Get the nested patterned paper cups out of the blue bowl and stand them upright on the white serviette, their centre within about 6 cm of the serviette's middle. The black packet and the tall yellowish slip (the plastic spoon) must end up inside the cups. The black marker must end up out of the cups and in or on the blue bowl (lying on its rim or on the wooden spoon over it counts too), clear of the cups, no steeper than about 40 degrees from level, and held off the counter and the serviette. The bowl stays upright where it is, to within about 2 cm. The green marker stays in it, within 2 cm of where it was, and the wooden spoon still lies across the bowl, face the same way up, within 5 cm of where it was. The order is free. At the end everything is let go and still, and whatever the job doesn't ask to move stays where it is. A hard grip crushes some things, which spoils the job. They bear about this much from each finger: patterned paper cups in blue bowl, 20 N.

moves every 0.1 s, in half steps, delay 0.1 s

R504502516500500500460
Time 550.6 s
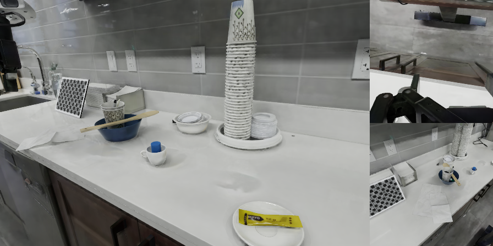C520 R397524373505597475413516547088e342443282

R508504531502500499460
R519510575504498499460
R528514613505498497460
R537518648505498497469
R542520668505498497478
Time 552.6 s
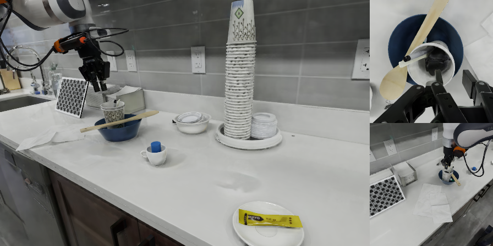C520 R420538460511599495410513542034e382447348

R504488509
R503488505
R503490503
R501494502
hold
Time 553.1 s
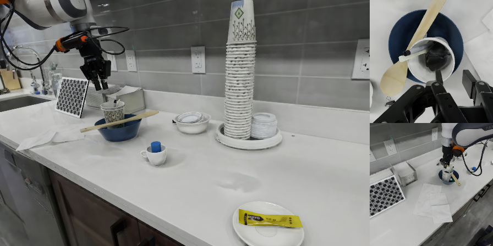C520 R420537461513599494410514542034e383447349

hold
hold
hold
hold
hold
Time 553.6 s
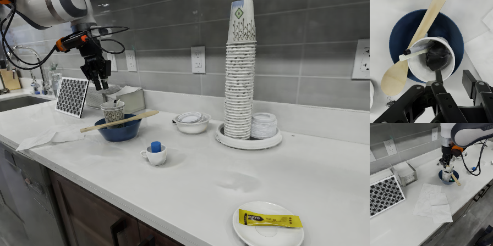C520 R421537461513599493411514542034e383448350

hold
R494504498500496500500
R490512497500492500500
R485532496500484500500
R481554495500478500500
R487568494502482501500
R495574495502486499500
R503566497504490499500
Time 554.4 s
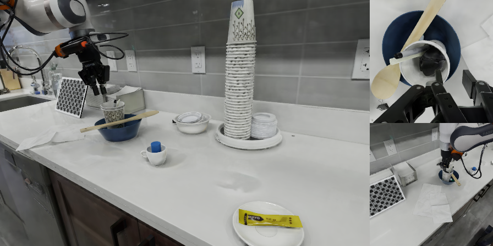C520 R418543461513599492408515537034e383449351

R507556498504492499500
R509548496504494499500
R512544495506496500500
R511532497506496500500
R509520496506498500500
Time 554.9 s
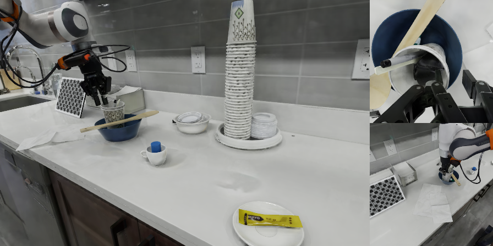C520 R418552461513599492407515534034e384450353

R509512496506498500500
R509506496506498500500
R509506496
R509506496
R507506496
R507506496
R507506496
R507506496
R507506496
R508504494
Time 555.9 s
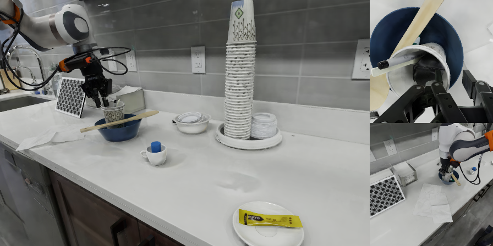C520 R418554461513599493407515534034e385450353

R504500491
R502496492
R500492494
R500490494
R500490494
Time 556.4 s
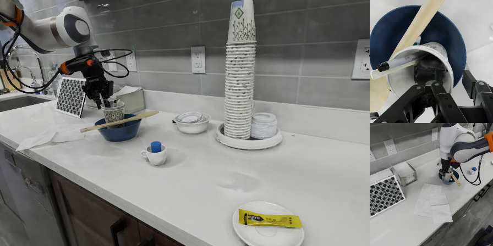C520 R419555461513599494407514534034e385450353

R500492494
R498494493
R497496495
hold
hold
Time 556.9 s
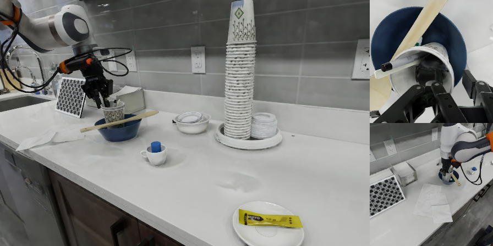C520 R419554460514599495407515534034e384450352

hold
hold
hold
R499500502500500500473
R499500502500500500473
R499500502500500500476
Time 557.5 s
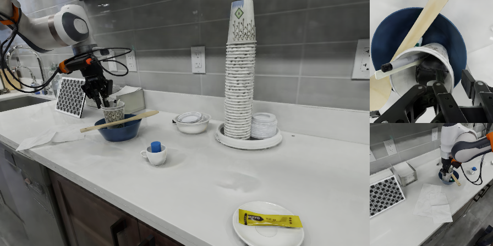C520 R419554460514599495407515533026e384449352

R499500502500500500486
hold
hold
hold
hold
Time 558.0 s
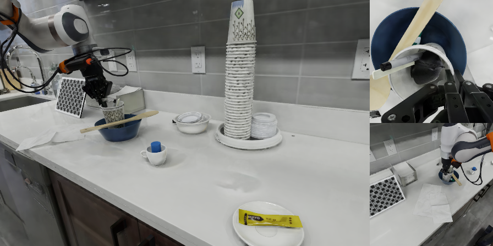C520 R419554460514599495407515533007e384449352

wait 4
R499488502
R499478502
R499446502
R498418501
R497396497
R493384494
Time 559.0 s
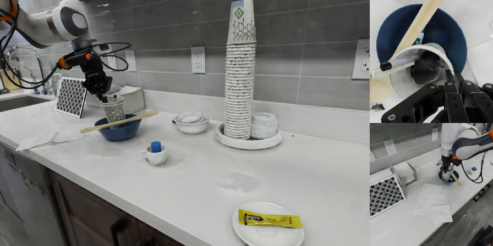C520 R420546461515599497407516533007e383448350

R489396493495500505500
R487414494495500505500
R486448496495500505500
R486476498495502505500
R486492498495502505500
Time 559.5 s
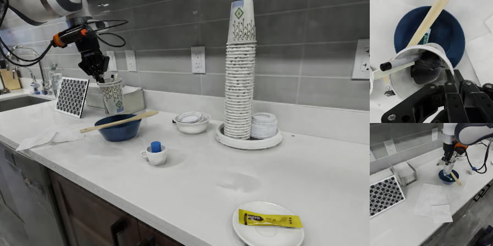C520 R421532461516599497407516533007e381446347

R486498498495502505500
R488498499497502505500
R488498499497502505500
R488498499497502505500
R490498499497502505500
R490498499497502505500
R492498500497500505500
R492498500
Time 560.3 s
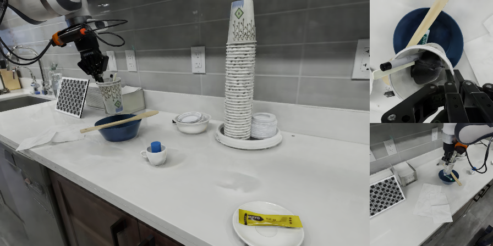C520 R420532461515599496407516533007e381445347

R494496500
R494496500
R494496500
R494496500
R494496500
R496498501
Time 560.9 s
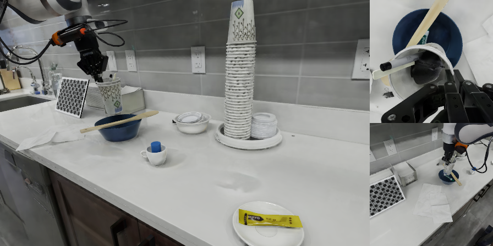C520 R419531460514599496407515533007e381445347

hold
R501504504
R503504505
R503504505
R501504502
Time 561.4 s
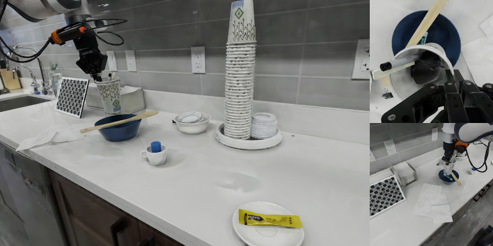C520 R419531460514599495407515533007e380446347

R501504502
R501504502
R501504502
R486504507
R468504510500498500500
R425502519500494500500
R387502528498490499500
R354502534499488498500
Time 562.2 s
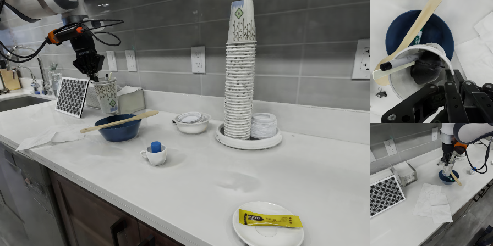C520 R411531462513599495405514529007e379446348

R339504536499488498500
R339506538501488498500
R347510538499488498500
R358528537499488496500
R366544539499486496500
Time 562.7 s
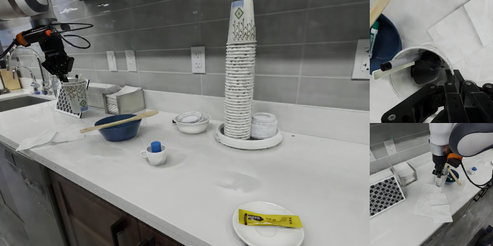C520 R380531468511599496403512519007e374446350

R400580534500492494500
R434606532500496494500
R472612528504500493500
R498608524506502493500
R510582517506502493500
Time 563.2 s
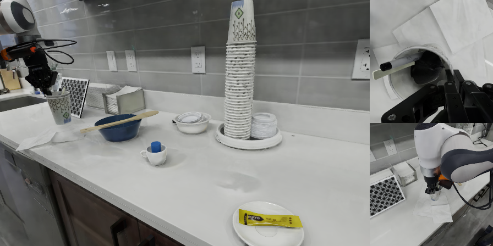C520 R361545471511599494401511513007e371451358

R513558512506502493500
R512534509508502492500
R513522507508502492500
R511514505508502492500
R511512505508502492500
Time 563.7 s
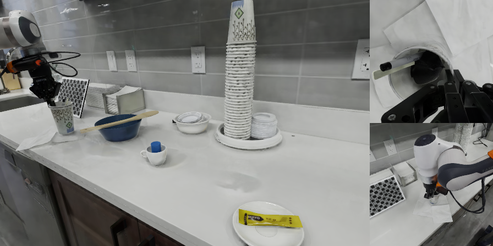C520 R361554473510599493401511513007e372454362

R511510505508502492500
R512510503506502491500
R512510503506502491500
R512510503506502491500
R512510503506502491500
R512510503506502491500
R512510503506502491500
R510508503506500493500
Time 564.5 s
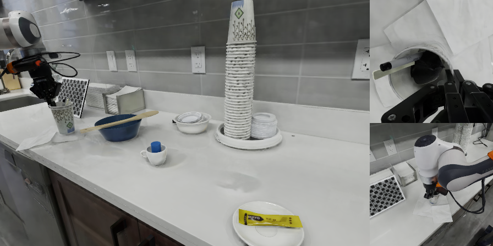C520 R362555473511599494402512514007e372454362

R506504500503500495500
R502500499
R505498497
R505498497
R505498497
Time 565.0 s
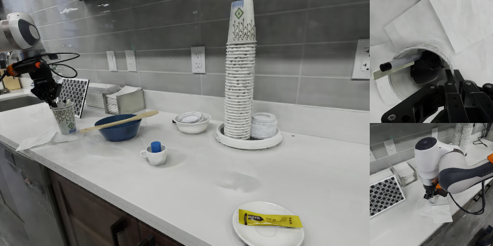C520 R362556474513599496402513514007e372454362

R505498497
R505498497
R503498497
R503498495
R501498496
R501498496
R501498496
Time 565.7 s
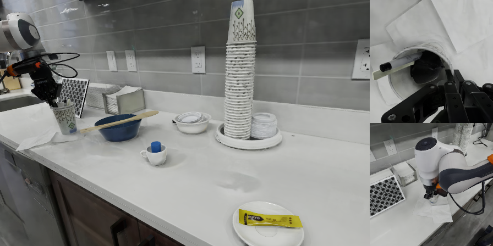C520 R363556474514599496402514514007e372454362

R501498496
R501498496
R499498496
R499498498500500500527
R499498498500500500527
R499498498500500500525
R499498498500500500515
R498498499500500500506
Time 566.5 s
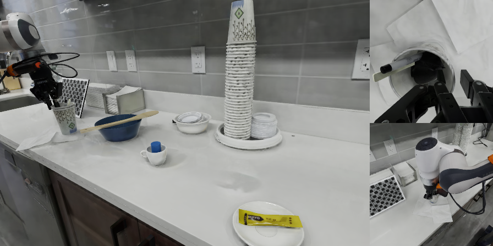C520 R363556473514599496402514514031e372454361

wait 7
R498488499
R496478499
R492448500508506502500
R487424501513512506500
R491408494533530509500
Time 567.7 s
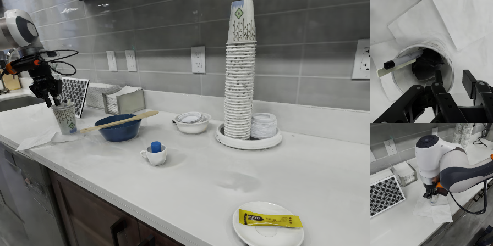C520 R363552474515599499402515516034e371452359

R492406483552546516500
R523434452561556518500
R554462419563560519500
R579486397564560517500
R588500387564562517500
